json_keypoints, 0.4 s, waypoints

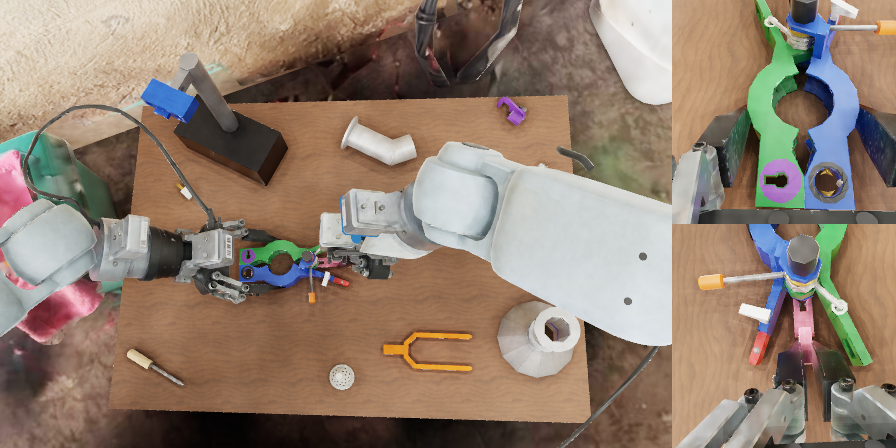R 324 -110 113, -3 48 -88, 100 6 -1, 8. L 318 -19 113, 6 -76 -64, -100 -8 0, 63. Camera 147 -199 967, 26 11 -96, 3 -99 -11
{"right": {"points": [328.0, -166.9, 218.7, 310.1, -110.5, 113.4, 337.6, -109.0, 113.2]}, "left": {"points": [311.1, 72.2, 190.1, 276.7, -22.7, 112.9, 359.8, -16.1, 112.7]}}

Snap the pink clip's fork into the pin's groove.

{"right": {"points": [327.5, -157.0, 219.5, 313.3, -100.0, 114.4, 333.2, -98.9, 114.1]}, "left": {"points": [311.0, 72.2, 190.0, 283.8, -22.2, 112.9, 352.7, -16.6, 112.8]}}
